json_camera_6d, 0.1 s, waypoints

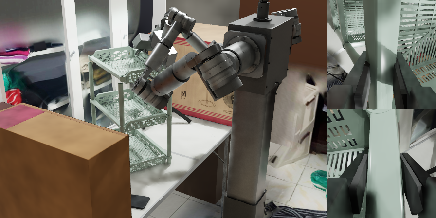R -128 -300 2186, -48 39 79, 85 -1 53, 23. L -25 -191 1870, -22 63 75, -44 -74 50, 14. Camera 1097, 0 -92 -39
{"right": {"position": [-0.128, -0.300, 2.186], "rotation": [-0.214, -0.922, 0.322, 0.848, -0.012, 0.529], "gripper": 0.023}, "left": {"position": [-0.025, -0.191, 1.870], "rotation": [-0.870, 0.223, -0.440, -0.443, -0.745, 0.499], "gripper": 0.014}}

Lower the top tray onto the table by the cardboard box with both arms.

{"right": {"position": [-0.130, -0.327, 2.174], "rotation": [-0.203, -0.928, 0.313, 0.845, -0.004, 0.535], "gripper": 0.017}, "left": {"position": [-0.025, -0.217, 1.860], "rotation": [-0.874, 0.222, -0.433, -0.438, -0.747, 0.500], "gripper": 0.008}}
